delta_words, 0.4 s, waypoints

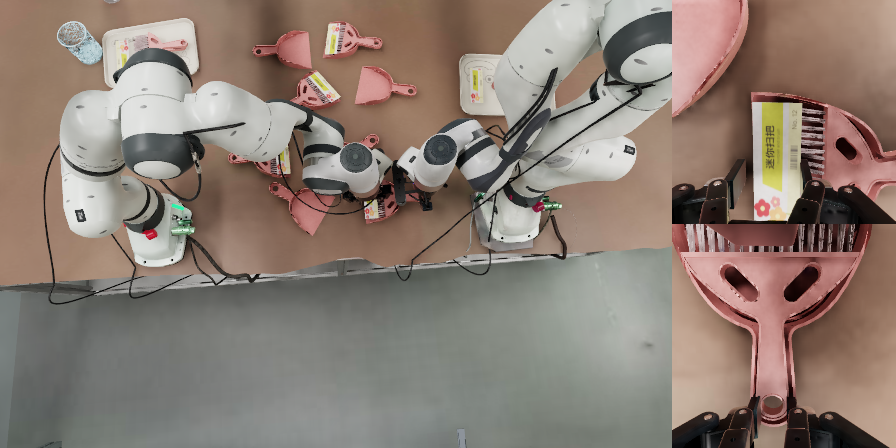R 252 1143 340, 9 100 0, -9 0 100, 24. L 92 1145 329, 16 99 1, 99 -16 6, 51. Camera 1161, -1 98 22, 100 1 0

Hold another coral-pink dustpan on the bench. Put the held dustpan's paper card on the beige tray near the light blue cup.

R right 0 close 24 L right 1 tipaway 0 close 4
